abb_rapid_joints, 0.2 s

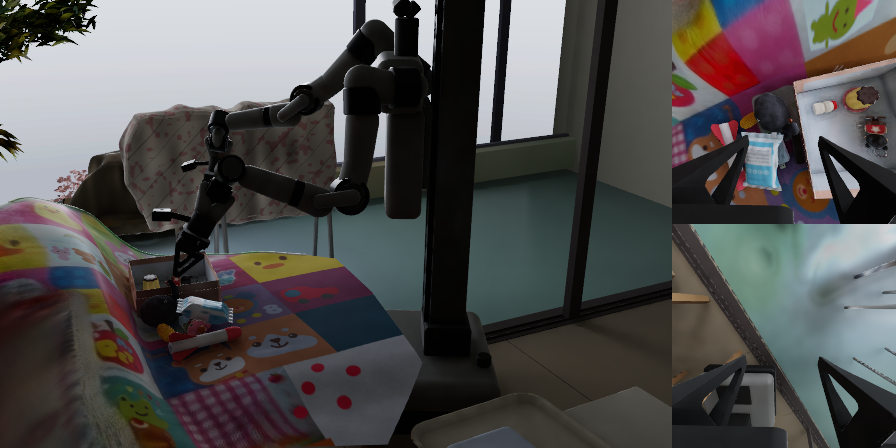R joints -39 -3 21 -41 -38 67 -34, 596 -296 67, 15 0 -99, 0 -100 0, 89. L joints -2 12 16 -111 -14 81 -18, 546 386 126, 47 24 -85, 20 -97 -17, 86. Torso joints 383. Base. Camera 122 1990 822, 4 -94 -34, -100 -4 0
T_ROB_R: MoveAbsJ [-39.0,-3.2,21.3,-41.0,-37.8,67.3,-34.0], vmax, fine, tool0;
T_ROB_R: g_MoveTo 89.3;
T_ROB_L: MoveAbsJ [-2.0,11.8,15.5,-111.2,-14.5,81.0,-18.3], vmax, fine, tool0;
T_ROB_L: g_MoveTo 86.1;
Set_torso [383.3];
Set_base [0.0,0.0,0.0];

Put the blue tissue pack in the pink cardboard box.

T_ROB_L: MoveAbsJ [0.7,14.9,15.5,-113.8,-13.9,81.2,-19.7], vmax, fine, tool0;
T_ROB_L: g_MoveTo 87.1;
